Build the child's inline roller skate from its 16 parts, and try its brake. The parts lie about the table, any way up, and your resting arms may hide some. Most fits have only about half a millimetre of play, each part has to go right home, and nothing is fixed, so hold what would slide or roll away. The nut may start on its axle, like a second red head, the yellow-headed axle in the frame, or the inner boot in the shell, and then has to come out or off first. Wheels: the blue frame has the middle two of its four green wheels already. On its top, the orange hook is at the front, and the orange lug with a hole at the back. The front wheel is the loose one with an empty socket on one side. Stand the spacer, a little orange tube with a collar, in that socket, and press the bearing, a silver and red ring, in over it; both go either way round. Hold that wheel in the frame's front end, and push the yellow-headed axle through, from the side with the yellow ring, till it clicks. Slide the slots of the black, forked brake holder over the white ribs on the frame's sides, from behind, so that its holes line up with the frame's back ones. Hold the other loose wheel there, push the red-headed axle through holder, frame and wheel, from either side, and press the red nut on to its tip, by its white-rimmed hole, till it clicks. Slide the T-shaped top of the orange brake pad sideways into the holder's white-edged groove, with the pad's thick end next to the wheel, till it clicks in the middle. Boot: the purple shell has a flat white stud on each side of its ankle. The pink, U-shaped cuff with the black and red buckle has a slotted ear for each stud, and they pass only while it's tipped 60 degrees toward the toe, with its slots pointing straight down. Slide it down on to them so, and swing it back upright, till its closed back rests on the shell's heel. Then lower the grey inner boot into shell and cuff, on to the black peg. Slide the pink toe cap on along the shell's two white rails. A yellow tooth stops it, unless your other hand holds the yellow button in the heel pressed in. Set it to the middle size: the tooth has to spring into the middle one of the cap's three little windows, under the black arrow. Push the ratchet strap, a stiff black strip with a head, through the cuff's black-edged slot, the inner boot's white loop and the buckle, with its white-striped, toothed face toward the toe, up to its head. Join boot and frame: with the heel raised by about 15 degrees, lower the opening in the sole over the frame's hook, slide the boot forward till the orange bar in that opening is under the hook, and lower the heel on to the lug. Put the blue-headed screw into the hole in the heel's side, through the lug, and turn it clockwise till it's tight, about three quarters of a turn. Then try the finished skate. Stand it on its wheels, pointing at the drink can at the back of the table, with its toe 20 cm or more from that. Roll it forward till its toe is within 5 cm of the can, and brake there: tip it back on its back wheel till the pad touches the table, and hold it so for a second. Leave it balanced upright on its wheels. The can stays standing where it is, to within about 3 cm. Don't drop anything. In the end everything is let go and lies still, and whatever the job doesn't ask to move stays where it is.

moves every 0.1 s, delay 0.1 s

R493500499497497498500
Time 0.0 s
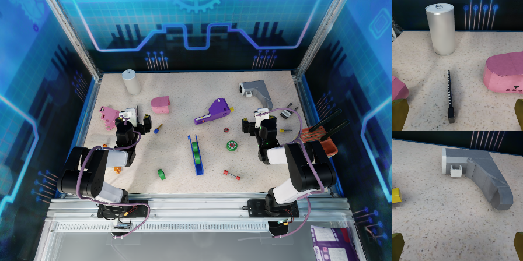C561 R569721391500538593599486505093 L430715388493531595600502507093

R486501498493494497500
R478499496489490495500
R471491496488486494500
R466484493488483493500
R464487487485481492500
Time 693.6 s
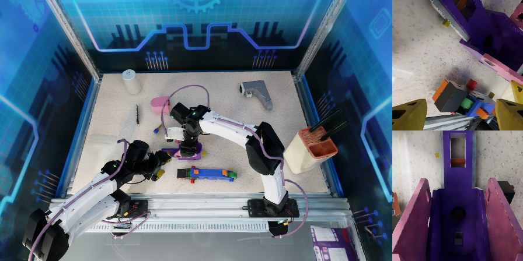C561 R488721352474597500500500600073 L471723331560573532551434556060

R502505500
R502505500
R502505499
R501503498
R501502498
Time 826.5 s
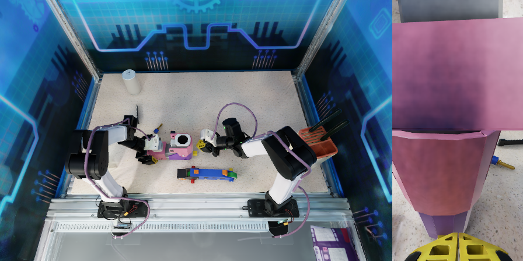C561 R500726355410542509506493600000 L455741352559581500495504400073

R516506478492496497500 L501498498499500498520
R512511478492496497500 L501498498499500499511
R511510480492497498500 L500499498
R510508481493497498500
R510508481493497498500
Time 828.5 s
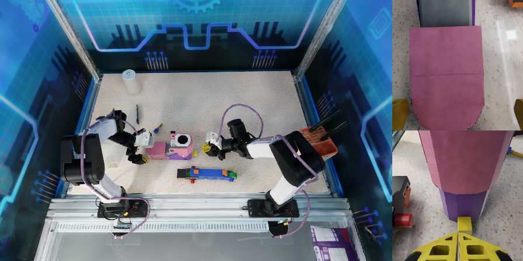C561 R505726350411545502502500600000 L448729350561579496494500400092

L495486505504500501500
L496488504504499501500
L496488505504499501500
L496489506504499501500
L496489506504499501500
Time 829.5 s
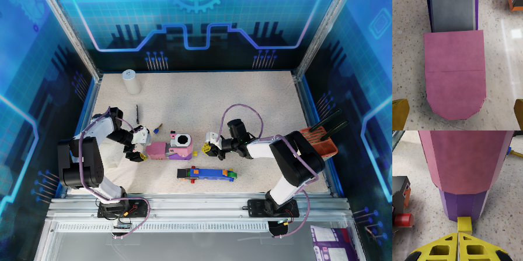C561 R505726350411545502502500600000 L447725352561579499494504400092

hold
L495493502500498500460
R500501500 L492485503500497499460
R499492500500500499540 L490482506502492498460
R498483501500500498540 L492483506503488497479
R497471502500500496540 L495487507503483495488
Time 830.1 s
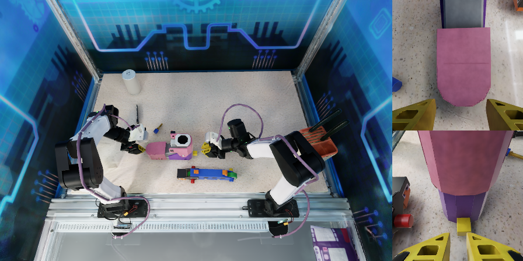C561 R505726350411545502502499600025 L444721354561579504500506400039

R495463504500499495540 L497491510502478493500
R496464503499500493540 L498497513503475492500
R497472499497500491529 L497499517504474492500
R497485495496499491513 L496499522507473492500
R496493495496499491505 L495498526508472492500
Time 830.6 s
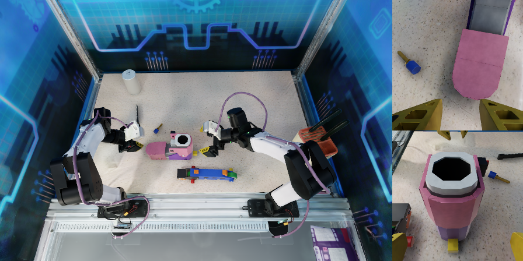C561 R503709353411545504502496600089 L441718356561576523526508404032

R494502495497500492500 L495498527509472492500
R491506496498500493500 L494497529509472492500
R493506498499500495500 L492497530510471493500
R496505500499501496500 L490498531510471493500
R498505502499501496500 L489499531511471494500
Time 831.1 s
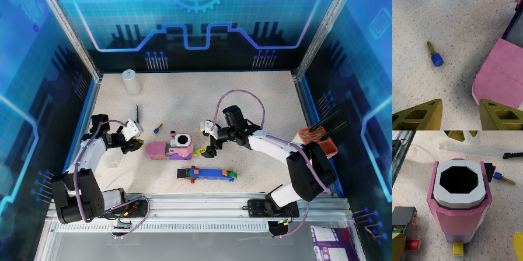C561 R500708351413549502501497600092 L439718360555570546557509418032

R498505502499501496500 L488499532511470495500
R498505501498501496500 L489498532512470496500
R498505501498501497500 L488496533513470496500
R498505501498501497500 L486495534514469496500
R499506500498500497500 L485495534515468496500
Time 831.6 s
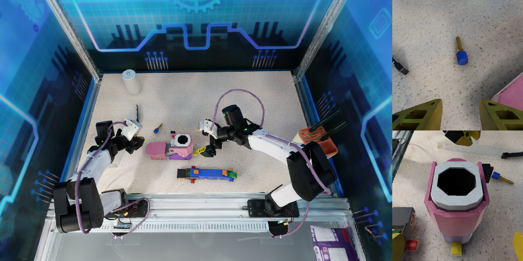C561 R500708352413550503501497600092 L437722366541566563580507441032

R500505500 L484495533516468495500
R500502500 L483495533516467495500
L482497532515467495500
L482496531516467495500
L482495529517467495500
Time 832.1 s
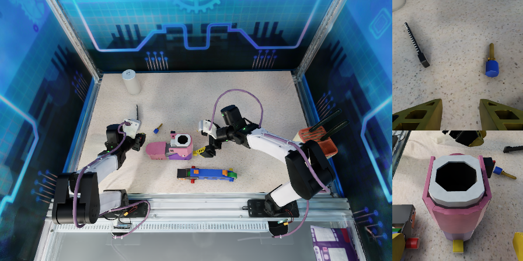C561 R500709352415552502502499600092 L434727372520561576595507470032

L482494527517468495500
L484489523517474496500
L485487520517477496500
L486486517516480496500
L489490514514482496500
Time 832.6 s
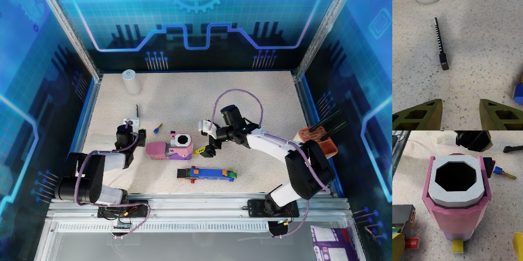C561 R500709352415552502502499600092 L431731379499557582600506497032

L491490511513485497500
L492490510513486497500
L492491511513486497500
L493492510512487498500
L494489509511489498500
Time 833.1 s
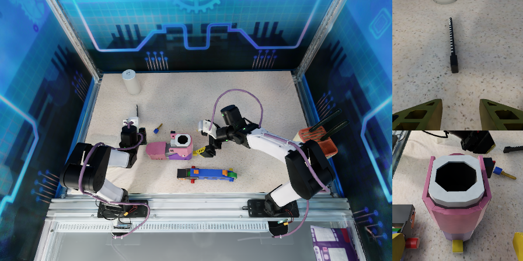C561 R500709352415552502502499600092 L429733380489554583599504510032

L495485509512492498500
L496483509512494499500
L497484508511495499500
L497485507510495499500
L498486507510495499500
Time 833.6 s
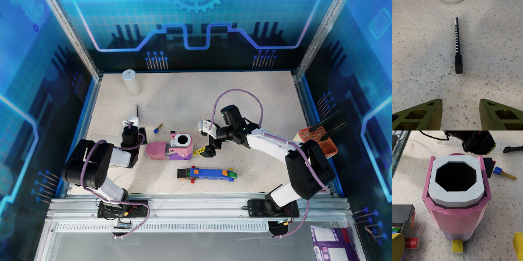C561 R500709352415552502501499600092 L428733381486553584599503515032

L499487506509496499500
L499488505508498499500
L499488505507499499500
L500491503505500499500
L500494502504500499500
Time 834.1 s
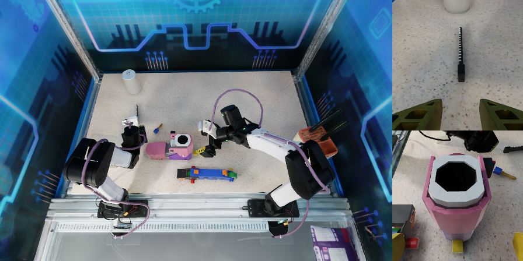C561 R500709352415552502501499600092 L428731382483548586598502519032

L500497501
hold
hold
hold
L501502499
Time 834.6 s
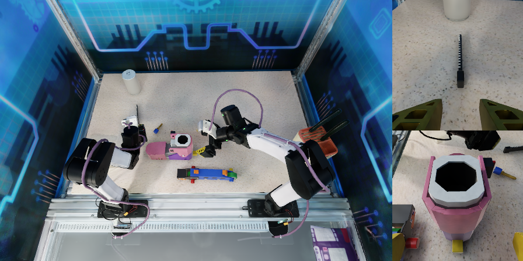C561 R500709352415552502501499600092 L428730383483545588598501519032

L501502499
L501502499
hold
R495503500 L499505505
R490506500 L499509510
R485509500 L499511515
R483509501 L499507521
R483509504 L499499526505501499500
R484509506502503501500 L500496528506501499500
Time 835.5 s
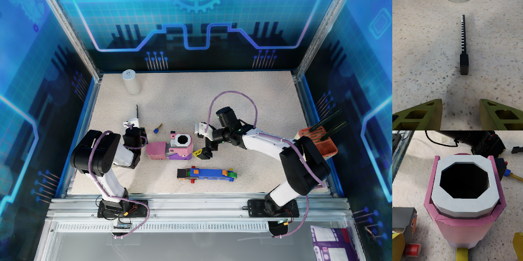C561 R496712350415552498498500600092 L427738384481550585598503520032

R485508507502504501500 L501495526506502499500
R486507507502504501500 L501496523505502500500
R488506507502504501500 L501495521504502500500
R489506507501504500500 L501495520504502500500
R490506506501504500500 L500495520504502500500
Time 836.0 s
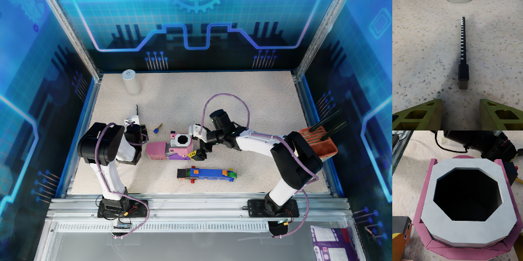C561 R490715350414551498497499600092 L426740389481549585598502521032

R490505506501504500500 L500496519503502500500
R490504507502504500500 L500497517503502501500
R490503507502504500500 L500496517503503501500
R492502507502504500500 L500497515503503501500
R492502507502504500500 L500497512502503501500
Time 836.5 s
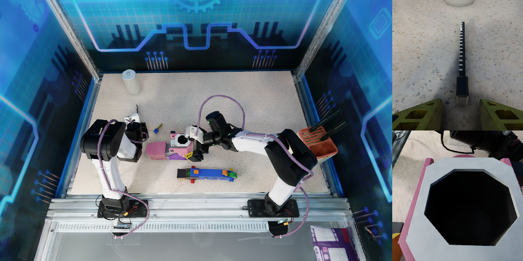C561 R487718350414551498498500600092 L426741393481547586598501521032

R492503507502504500500 L502497510
R493503507501504500500 L502497508
R495502507501504500500 L502497508
R497500507501504500500 L502497508
R498499506502504500500 L502497508
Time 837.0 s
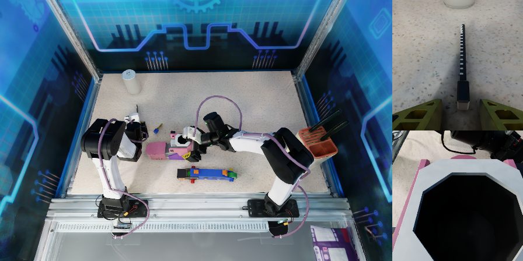C561 R485719351414551498498500600092 L425741394481546587598501520032

R498499506502503500500 L501497506
R498500505501503499500 L500499504
R499500504501503499500 L500500501
R499500503
hold
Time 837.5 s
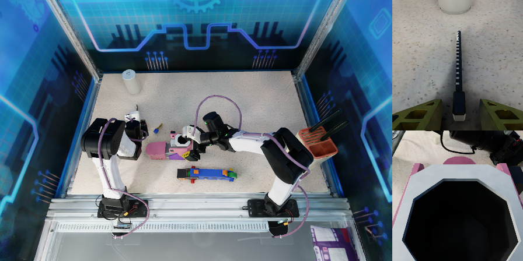C561 R484719352414551501500498600092 L426740396483545588598501518032

hold
hold
hold
hold
R500500499500500500468 L500501499499499500468
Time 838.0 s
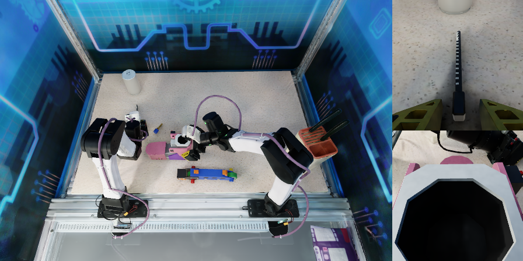C561 R484719352414552502501498600092 L426740396483545588598501518032

R500500499500500500468 L500501500499499500468
R500500499500500500482 L500500500500499500488
R501500499500500500488 L500500499500500499491
R501500500500500500488 L500500499500500499491
R501500500500500500488 L500500499500500500491
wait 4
R500495500 L500493499
R500490499 L500485499
R500485499 L500478499
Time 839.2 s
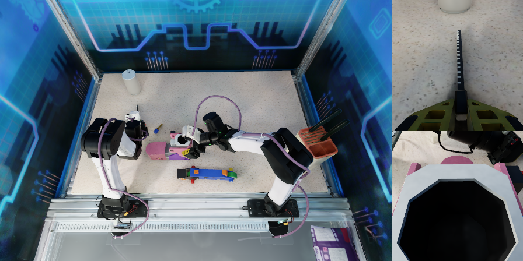C561 R484719352414552502501498600073 L426740396483546587598502518009

R500480499 L500472500
R500477499 L500478501
R500475499 L500487501
R499472499 L500493501
R498472499502499503490 L500492502
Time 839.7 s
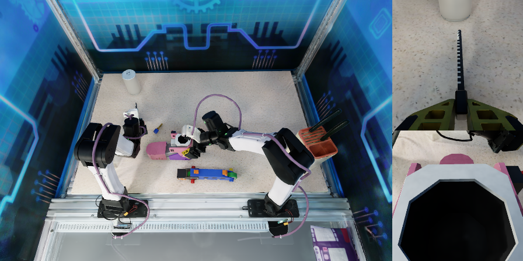C561 R485719352416554502502500600073 L426735395483547586598502518009

R497473500503499504490 L501490504
R497474500503499504490 L501489504503500500491
R496474501503498505490 L501490504503500499491
R496474501503498505490 L501492504
R496474501503498505490 L501496503
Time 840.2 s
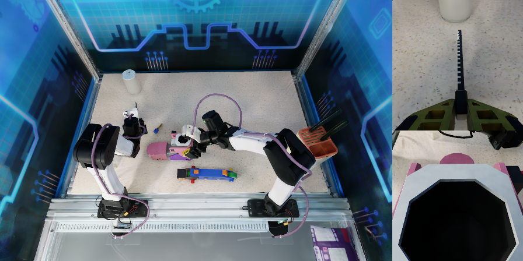C561 R485718352417555501503501600073 L426734395483547587598502518009

R496476501504498505490
R496480501504499505490
R496486501503499504490
R496490501502499504490
R496491501502499504490
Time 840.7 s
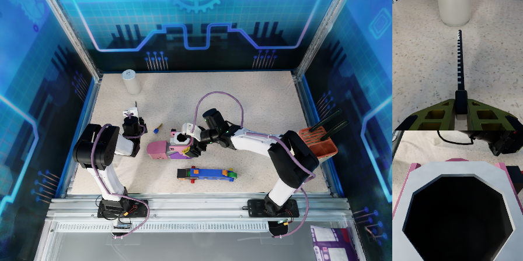C561 R485714352416555502503500600073 L426733396483546587598502518009

R496492501502499503490
R496492501502499503490
R496492501502499503490
R496493501502499503490
R497495501501499502490
R498497501
